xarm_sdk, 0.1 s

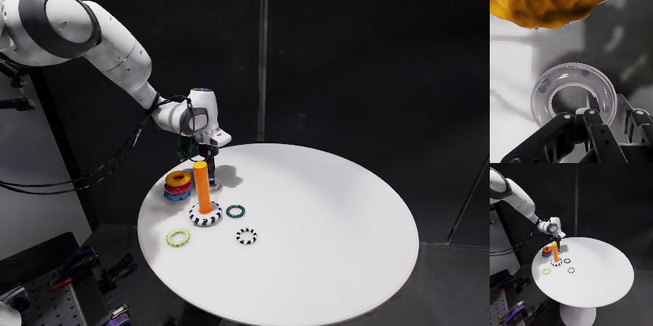R 653 210 16, 0 0 -100, 55 84 0, 24. Camera 195 -488 541, 59 65 -48, 74 -68 -1
arm.set_servo_cartesian([653.3, 209.8, 16.2, -179.9, 0.2, 146.8])
arm.set_gripper_position(227)

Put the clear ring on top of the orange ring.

arm.set_servo_cartesian([651.9, 209.4, 27.2, -179.9, 0.1, 146.8])
arm.set_gripper_position(79)
